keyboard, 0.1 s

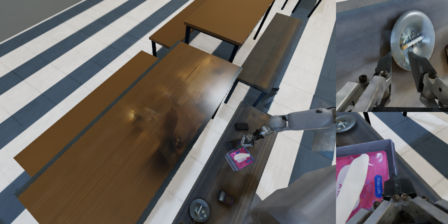R 446 1061 362, -70 64 -32, -43 -1 90, 2. L 143 1153 -42, 28 83 49, 70 -52 48, 24. Camera 1225, 0 85 52, 100 0 0

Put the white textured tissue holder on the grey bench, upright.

R> d3 f16 s4 q1 x2
